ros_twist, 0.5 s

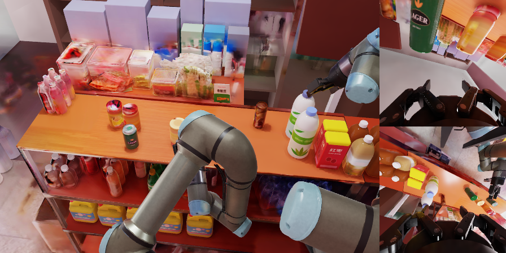R 373 -352 415, 46 5 -89, -2 100 4, 88. L 523 64 208, 90 -13 42, 29 89 -35, 88. Camera -331 309 1094, 69 -20 -70, -28 -96 0

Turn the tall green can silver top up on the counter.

right_twist: {linear: {x: 0.000, y: 0.000, z: 0.000}, angular: {x: 0.00, y: 0.00, z: 0.00}}
right_gripper: {position: 0.088}
left_twist: {linear: {x: -0.042, y: -0.126, z: -0.181}, angular: {x: 0.70, y: 0.43, z: -0.29}}
left_gripper: {position: 0.088}
